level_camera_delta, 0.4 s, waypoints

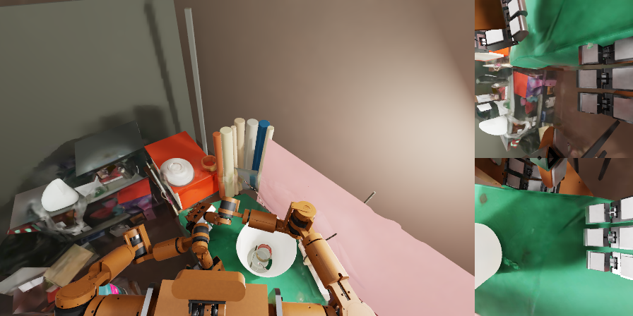R -134 1119 425, 52 66 -54, -23 -51 -83, 61, tips -133 -48 135, -161 -117 131, -138 -145 128, -116 -172 116. L -198 1180 298, -75 16 63, 54 71 46, 50, tips -134 60 128, -144 116 128, -120 143 127, -95 167 116. Camera 1210, 2 75 66, 100 -3 0

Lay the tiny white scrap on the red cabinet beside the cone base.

R500499502499501500499t500500500i500500500m500500500r501501500 L500493501500499500499t500500500i500500500m500500500r501499500
